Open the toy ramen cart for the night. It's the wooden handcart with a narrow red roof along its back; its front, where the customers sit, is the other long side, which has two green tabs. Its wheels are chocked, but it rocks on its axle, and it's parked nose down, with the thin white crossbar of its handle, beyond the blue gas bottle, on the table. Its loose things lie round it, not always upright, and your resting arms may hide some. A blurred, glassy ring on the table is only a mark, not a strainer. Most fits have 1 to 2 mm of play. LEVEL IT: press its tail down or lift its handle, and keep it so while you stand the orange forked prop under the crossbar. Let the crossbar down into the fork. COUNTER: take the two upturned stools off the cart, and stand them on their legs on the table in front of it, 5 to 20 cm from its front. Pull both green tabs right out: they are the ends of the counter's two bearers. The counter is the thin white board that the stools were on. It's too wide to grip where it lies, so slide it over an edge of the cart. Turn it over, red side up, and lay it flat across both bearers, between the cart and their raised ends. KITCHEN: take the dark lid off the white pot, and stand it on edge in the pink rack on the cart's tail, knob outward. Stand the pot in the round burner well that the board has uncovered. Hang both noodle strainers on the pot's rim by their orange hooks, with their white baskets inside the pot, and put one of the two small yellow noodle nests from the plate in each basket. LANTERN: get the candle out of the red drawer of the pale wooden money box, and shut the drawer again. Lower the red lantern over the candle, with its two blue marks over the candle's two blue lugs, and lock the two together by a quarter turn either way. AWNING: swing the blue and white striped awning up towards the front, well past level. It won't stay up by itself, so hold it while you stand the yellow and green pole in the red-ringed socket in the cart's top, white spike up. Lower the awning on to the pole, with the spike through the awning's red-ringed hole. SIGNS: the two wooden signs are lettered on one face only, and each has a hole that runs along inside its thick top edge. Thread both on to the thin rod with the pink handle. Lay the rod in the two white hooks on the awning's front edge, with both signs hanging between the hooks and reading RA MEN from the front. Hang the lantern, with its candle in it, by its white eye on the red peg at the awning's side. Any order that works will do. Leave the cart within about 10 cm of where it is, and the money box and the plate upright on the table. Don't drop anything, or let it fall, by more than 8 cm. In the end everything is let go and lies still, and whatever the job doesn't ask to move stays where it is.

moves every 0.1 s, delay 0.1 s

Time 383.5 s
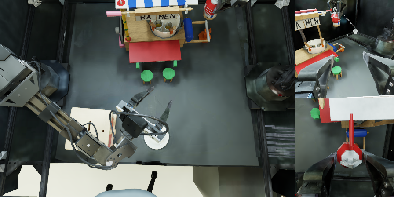C577 R550634358466594498494500600047 L511639286561507579579501439056

R499498499
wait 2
R493499500
R488498501501500500490
R490500501
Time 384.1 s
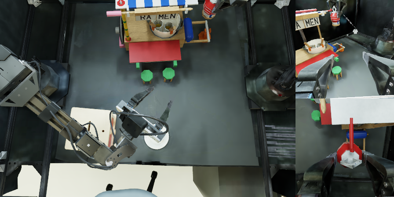C577 R548633358465594498494500600047 L511639286561507579579501439056

R490500501
R491500501
R493501500
R493501500
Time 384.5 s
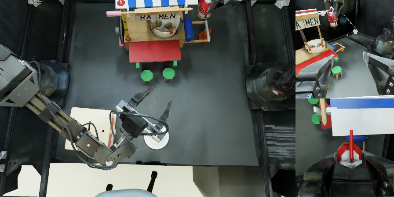C577 R545633357465594499494499600047 L511639286561507579579501439056

R493500501
R494501501
R494500501
R494500501
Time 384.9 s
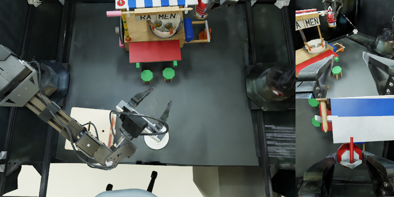C577 R542633357465594499494499600048 L511639286561507579579501439056

R495500501
R498500501
hold
hold
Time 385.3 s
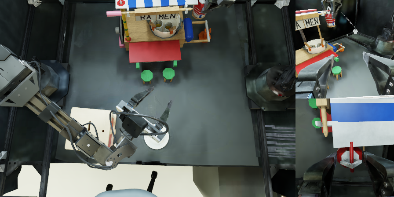C577 R541633357465594499494499600048 L511639286561507579579501439056

hold
R501504501
R500507501
R500509500
R502509499
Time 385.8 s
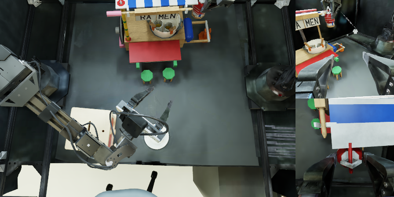C577 R540634358464593500494498600048 L511639286561507579579501439056

R502507498
R503505498
R502504498
R503503499
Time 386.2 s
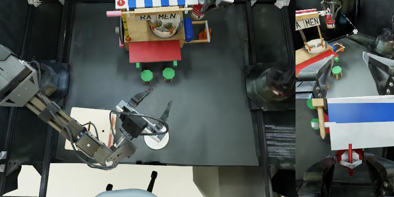C577 R540635358464593499495499600048 L511639286561507579579501439056

R503503499
R502502499
hold
hold
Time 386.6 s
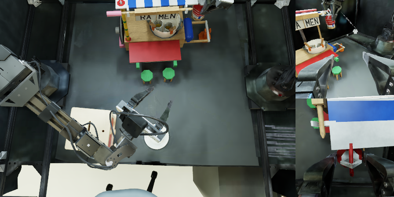C577 R540635358465594499495499600048 L511639286561507579579501439056

hold
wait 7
R500500500500499500514
R500500500500500500513
R500500500500500500510
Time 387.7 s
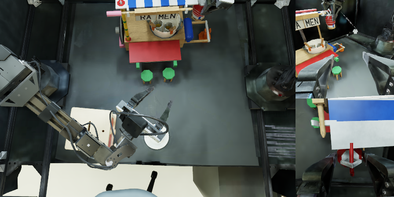C577 R541636358465594499494499600058 L511639286561507579579501439056

hold
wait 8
R505486501
R510472501
R513461502
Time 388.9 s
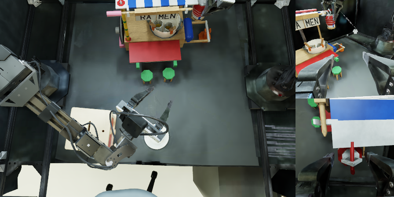C577 R541634357466594498493499600059 L511639286561507579579501439056

R514457503
R517468503
R517480503
R516488503
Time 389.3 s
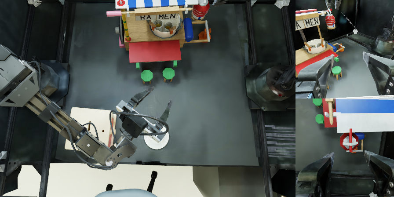C577 R547621357466594498493499600059 L511639286561507579579501439056

R513492502
R510494502
R509496501
R509497502
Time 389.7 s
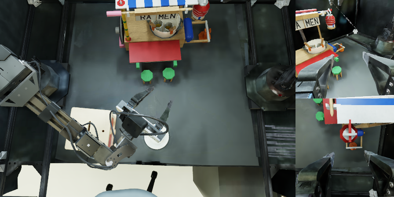C577 R551619357465594499493498600059 L511639286561507579579501439056

R509498502
R509499502
R506500501
R503501502
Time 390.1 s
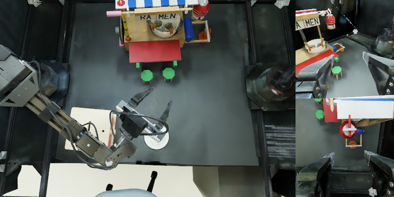C577 R554617357464593500493498600059 L511639286561507579579501439056

R501503502
R501502502
R501502501
R501502501
R501502502
R500502501
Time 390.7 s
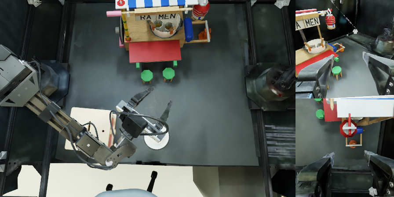C577 R554617357465594499494498600059 L511639286561507579579501439056

R500502501
hold
hold
hold
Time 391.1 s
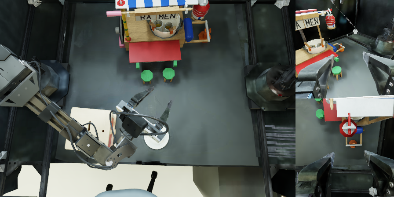C577 R554617358465594499494498600059 L511639286561507579579501439056

hold
hold
hold
hold
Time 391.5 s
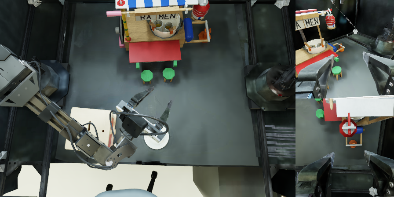C577 R554617358465594499494499600059 L511639286561507579579501439056

hold
hold
hold
hold
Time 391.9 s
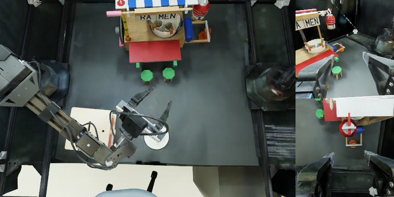C577 R554617358465594499494499600059 L511639286561507579579501439056

done
